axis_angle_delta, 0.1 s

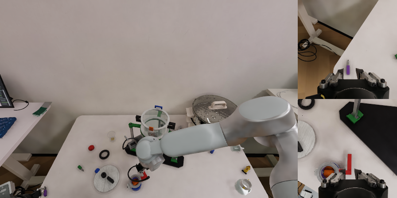R 414 25 85, 16 9 -98, 50 -86 0, 23. L 311 521 73, 47 27 -84, 52 -85 2, 31. Camera 100 -9 833, 76 2 -65, 2 -100 -1

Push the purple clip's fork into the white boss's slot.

right position: 0.0 0.0 0.0; gripper: 2.4
left position: -0.7 0.1 -1.0; rotation: -0.21 0.86 0.46 1.9; gripper: 3.2
